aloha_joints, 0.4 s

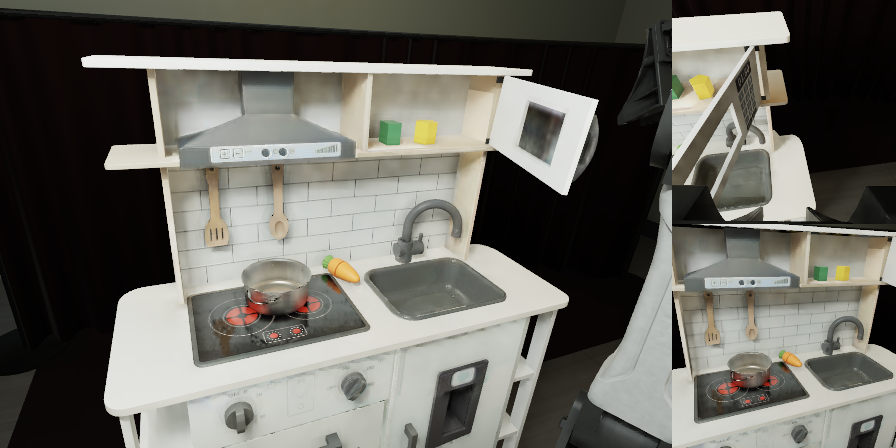R joints -65 89 107 -63 -50 -36, 248 -266 351, 89 -9 -45, -11 -99 -2, 37. Camera -146 322 424, 86 -34 -39, -35 -94 4
[-1.136, 1.548, 1.863, -1.101, -0.875, -0.627, 0.49]

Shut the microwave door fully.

[-1.018, 1.419, 1.676, -1.041, -0.813, -0.596, 0.50]
